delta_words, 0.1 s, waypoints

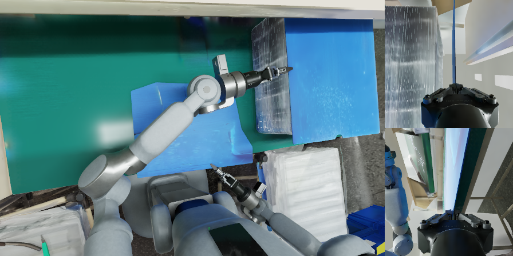R 311 823 -152, -73 10 68, 7 100 -7, 6. L 466 555 186, 95 -2 30, -1 -100 0, 2. Camera 824, 27 96 0, 96 -27 0

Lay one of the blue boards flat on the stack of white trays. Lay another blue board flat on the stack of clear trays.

R right 0 tipaway 0 close 6 L right 32 down 6 away 18 tipleft 1 close 2
